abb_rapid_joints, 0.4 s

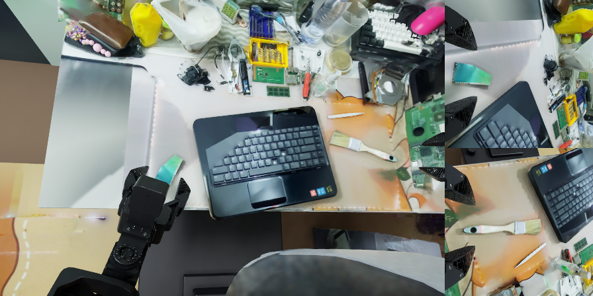R joints -58 -103 89 -107 -36 -2 49, 293 -425 107, 16 48 -86, 95 -32 -1, 62. L joints 65 19 8 -154 12 38 -3, 229 212 65, 69 -22 -69, -29 -96 1, 70. Camera 141 212 707, 23 -19 -95, 1 -98 20
T_ROB_R: MoveAbsJ [-57.7,-103.4,88.7,-106.7,-36.1,-2.4,49.4], vmax, fine, tool0;
T_ROB_R: g_MoveTo 62.0;
T_ROB_L: MoveAbsJ [64.9,18.8,8.0,-154.4,12.4,38.5,-3.1], vmax, fine, tool0;
T_ROB_L: g_MoveTo 70.3;

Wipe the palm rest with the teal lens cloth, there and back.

T_ROB_R: MoveAbsJ [-58.1,-104.5,88.1,-107.1,-36.4,-2.6,50.5], vmax, fine, tool0;
T_ROB_L: MoveAbsJ [65.2,19.9,7.9,-154.3,13.2,38.1,-2.2], vmax, fine, tool0;
